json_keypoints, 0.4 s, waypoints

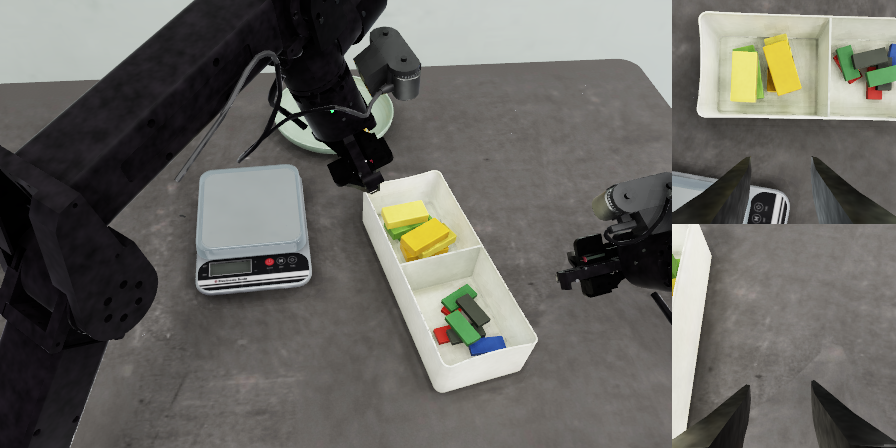R 291 -295 100, 66 13 -74, 18 -98 0, 36. L 367 -46 177, 6 -35 -93, -98 -20 1, 35. Camera -73 29 609, 65 -6 -76, -10 -100 0
{"right": {"points": [210.8, -310.4, 188.2, 285.4, -267.9, 99.9, 295.6, -322.6, 99.7]}, "left": {"points": [359.1, -3.2, 289.3, 339.7, -51.0, 177.5, 394.0, -40.0, 177.1]}}

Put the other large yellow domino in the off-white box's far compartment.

{"done": true}
